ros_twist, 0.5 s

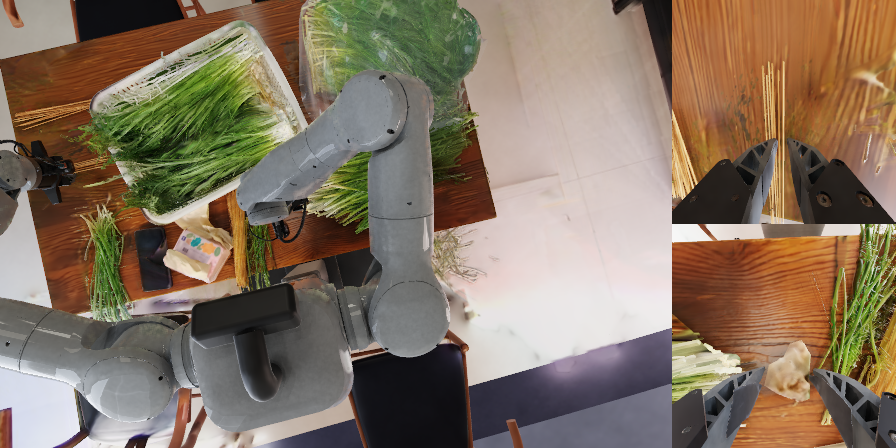R 226 -7 28, -4 1 -100, -1 100 1, 58. L 440 507 19, 18 0 -98, -98 0 -18, 11. Camera 131 -125 1019, 2 -1 -100, -23 -97 0

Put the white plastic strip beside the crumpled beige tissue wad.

right_twist: {linear: {x: 0.004, y: -0.039, z: 0.185}, angular: {x: -0.01, y: 0.02, z: -0.12}}
right_gripper: {position: 0.059}
left_twist: {linear: {x: -0.004, y: -0.004, z: 0.202}, angular: {x: 0.00, y: 0.01, z: -0.03}}
left_gripper: {position: 0.012}
